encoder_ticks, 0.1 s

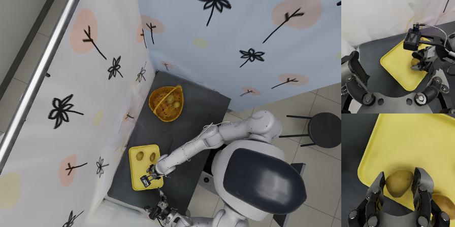R joints -44 -112 32 -44 -63 -1 49, 397 273 50, 23 55 -81, 83 -54 -13, 55. L joints 117 -86 -123 -124 65 -40 -21, 352 354 209, 93 -24 -29, -26 -97 -1, 121. Camera 393 -28 1371, 4 -10 -99, -92 -40 0
1545,770,2416,1545,1328,2031,2606,55,3379,1068,651,641,2792,1596,1813,121

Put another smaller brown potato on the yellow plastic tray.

1548,760,2414,1581,1326,2024,2583,48,3379,1068,651,641,2792,1596,1813,121
